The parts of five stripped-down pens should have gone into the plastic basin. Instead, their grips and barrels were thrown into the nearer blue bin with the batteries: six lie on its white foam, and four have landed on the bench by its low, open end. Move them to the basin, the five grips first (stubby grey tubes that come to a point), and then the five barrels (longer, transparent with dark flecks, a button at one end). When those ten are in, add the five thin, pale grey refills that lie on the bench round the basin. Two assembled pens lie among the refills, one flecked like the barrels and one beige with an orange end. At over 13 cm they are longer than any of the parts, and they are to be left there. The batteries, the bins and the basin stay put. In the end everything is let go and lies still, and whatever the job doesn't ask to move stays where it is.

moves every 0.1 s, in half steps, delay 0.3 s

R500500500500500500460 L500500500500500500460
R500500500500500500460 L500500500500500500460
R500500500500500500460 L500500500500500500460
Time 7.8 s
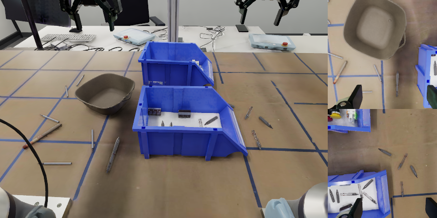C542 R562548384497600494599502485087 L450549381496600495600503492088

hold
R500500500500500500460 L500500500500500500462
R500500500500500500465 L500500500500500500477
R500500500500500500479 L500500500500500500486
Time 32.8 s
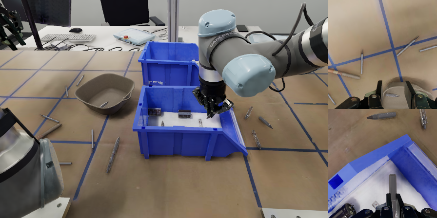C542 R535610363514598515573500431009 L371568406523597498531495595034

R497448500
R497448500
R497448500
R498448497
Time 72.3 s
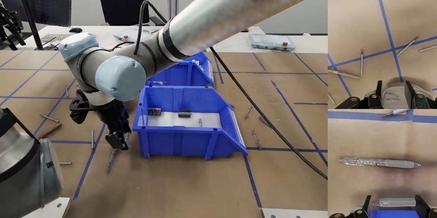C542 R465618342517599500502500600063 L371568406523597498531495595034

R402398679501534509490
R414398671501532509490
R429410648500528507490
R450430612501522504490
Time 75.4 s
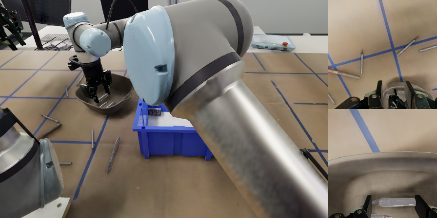C542 R429626405505600497551500586063 L371568406523597498531495595034

R502498499500500500511
R502498499500500500512
R502498499500500500511
R500496500500500500509
R500496500
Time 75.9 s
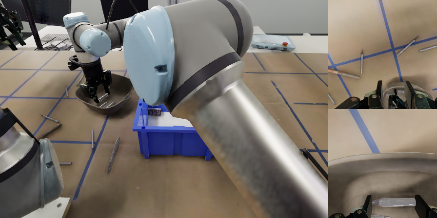C542 R429626406505600497551500586064 L371568406523597498531495595034

hold
hold
hold
hold
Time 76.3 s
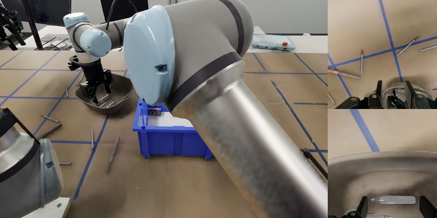C542 R430626405505600497551500586074 L371568406523597498531495595034

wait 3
R500488500
R500476500
R498472501
R498464501500500500460
R498460501500500500460
R498454501500500500460
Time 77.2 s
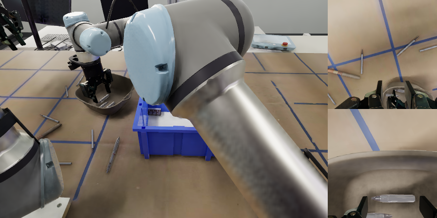C542 R430625405505600497551500586074 L371568406523597498531495595034

R498456501
R498466501500500500464
R497476500500500500478
R497486500500500500492
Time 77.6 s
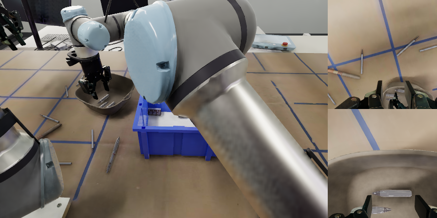C542 R430621405505600497551500586056 L371568406523597498531495595034

R497492500500500500493
R497496500
hold
hold
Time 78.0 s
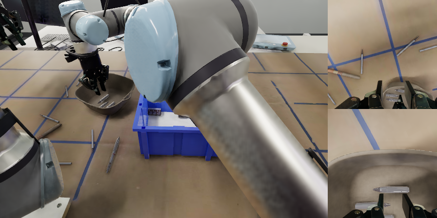C542 R430617406505600497551500586028 L371568406523597498531495595034

hold
hold
hold
hold
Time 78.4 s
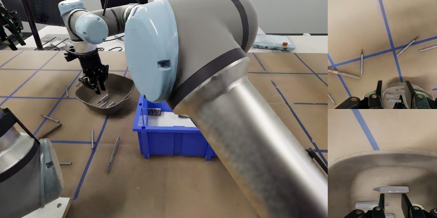C542 R429617406505600497551500586027 L371568406523597498531495595034

hold
R512496503
R542480514
R589456527501502502500
R645426541
R699402544502504503500
R747388534502506503500
R703410521
R724410503
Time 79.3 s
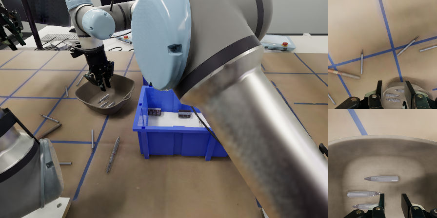C542 R438613408505600497552500586027 L371568406523597498531495595034

R740414480501506502500
R692434480
R708436461
R707444445501504502500
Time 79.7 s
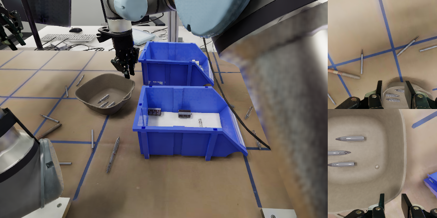C542 R464601411504600498553500585027 L371568406523597498531495595034

R707450432
R688458429502504503500
R645470437
R596482455
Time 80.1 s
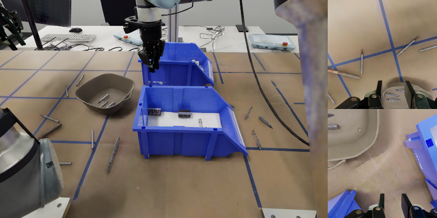C542 R489593407503600498555500584027 L371568406523597498531495595034

R557490473
R531494485
R515496494
R508498497
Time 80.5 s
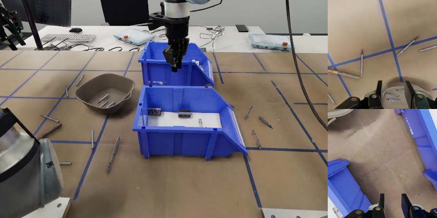C542 R508589400502600499556500583027 L371568406523597498531495595034

hold
hold
R495500504
R495500504
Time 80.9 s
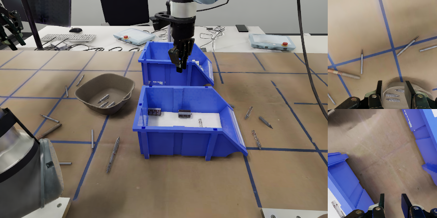C542 R511588398502600499556500583027 L371568406523597498531495595034

R495500504
R497502502
R497504500
hold
hold
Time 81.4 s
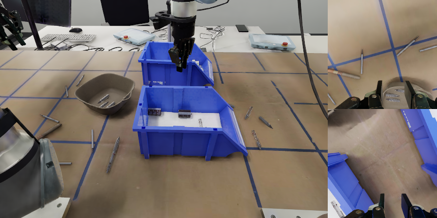C542 R511588398502600499556500583027 L371568406523597498531495595034

hold
hold
hold
R531518505
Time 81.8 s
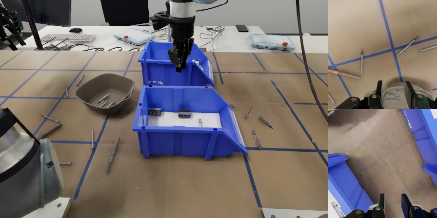C542 R511589398502600499556500583027 L371568406523597498531495595034

R608562513500504500500
R706614512501506502500
R693604511501506502500
R748632489502508503500
R689598485502506503500
R706608465502506503500
R677592458502504503500
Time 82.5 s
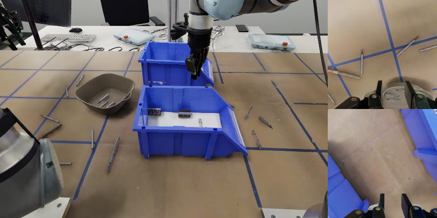C542 R528599400502600499557500582027 L371568406523597498531495595034

R632568464
R587544474
R548522485
R524510492
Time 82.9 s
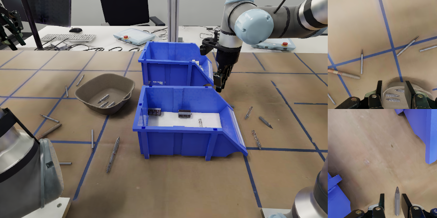C542 R552612397500600499559501580027 L371568406523597498531495595034

R512502499
R506500501
R503498500
hold
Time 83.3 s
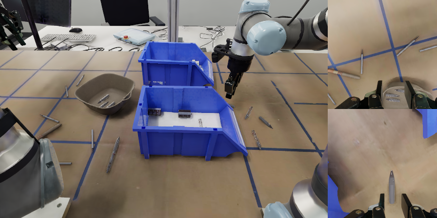C542 R560616394500600499560501580027 L371568406523597498531495595034

hold
hold
hold
hold
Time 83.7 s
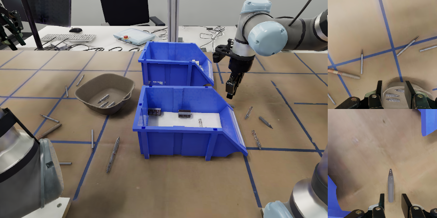C542 R561616394500600500560500580027 L371568406523597498531495595034

hold
R498510501
R498522501
R498534501
R498544501
R499548498
R499550498
R499550498
R499550498
R499540498
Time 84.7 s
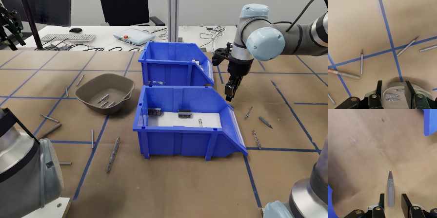C542 R561620394500600500560500580027 L371568406523597498531495595034

R499528498
R499518498
R499510498
R499506498
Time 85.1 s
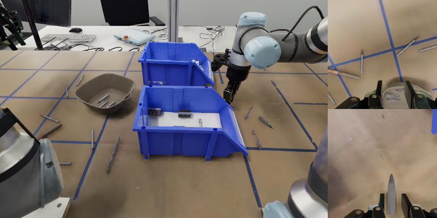C542 R561626394500600500560500580027 L371568406523597498531495595034

R499504498500500500473
R499502498500500500473
R502502499500500500473
R500500500
